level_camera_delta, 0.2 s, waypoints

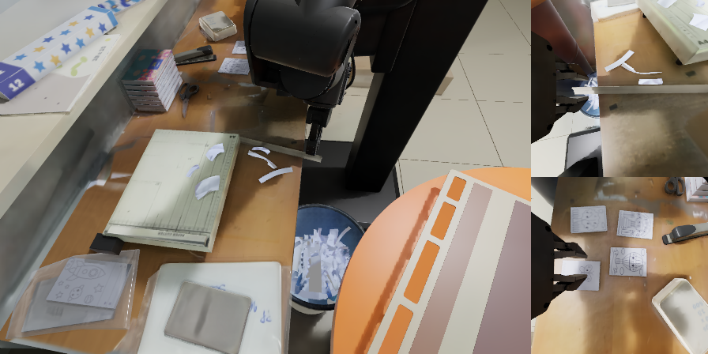R -3 523 1090, -12 99 -9, 14 11 98, 34. L 92 586 489, -16 90 -40, 33 43 84, 33. Camera 620, -6 83 56, 100 7 0

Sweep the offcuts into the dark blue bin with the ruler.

R500500500500500500501 L503512502493499503502
